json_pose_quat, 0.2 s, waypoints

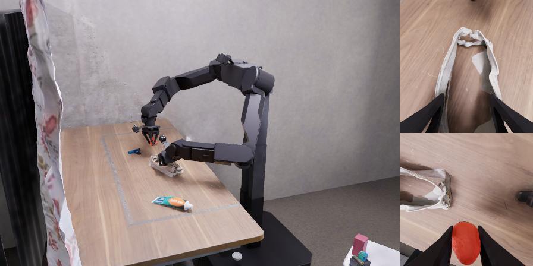R 571 -107 96, -2 16 -99, 37 -92 -15, 32. L 542 60 46, 22 -66 -72, -92 -39 7, 60. Base. Camera 948 1654 799, -33 -88 -34, -94 35 0
{"right": {"position": [0.571, -0.107, 0.096], "rotation": [0.080, -0.979, -0.189, -0.005], "gripper": 0.032}, "left": {"position": [0.542, 0.060, 0.046], "rotation": [0.233, 0.780, -0.501, 0.294], "gripper": 0.060}, "base": [0.000, 0.000, 0.000]}

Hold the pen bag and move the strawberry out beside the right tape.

{"right": {"position": [0.570, -0.138, 0.096], "rotation": [0.077, -0.979, -0.189, -0.005], "gripper": 0.028}, "left": {"position": [0.542, 0.059, 0.047], "gripper": 0.061}, "base": [0.000, 0.000, 0.001]}
